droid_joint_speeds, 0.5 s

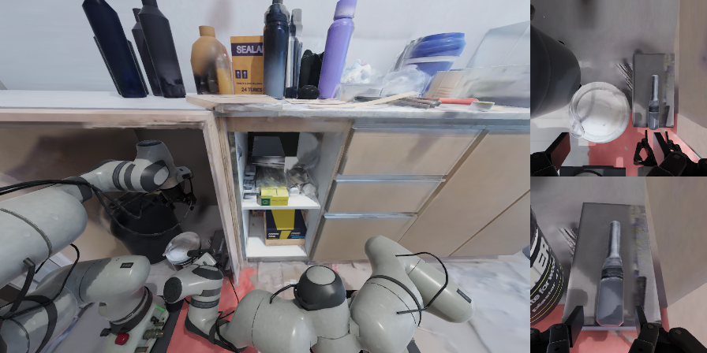R joints -60 -80 122 -69 24 125 79, 203 253 119, 63 -7 -78, -1 -100 8, 58. L joints 8 -55 -24 -155 -18 109 -4, 305 369 429, 14 1 -99, 1 -100 -1, 88. Camera -223 -4 949, 84 -3 -54, -3 -100 2

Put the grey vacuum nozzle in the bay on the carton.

[0.25, 0.09, -0.04, -0.16, -0.01, -0.03, 0.08, 0.33, 0.00, 0.00, 0.00, 0.00, 0.00, 0.00, 0.00, 0.00]
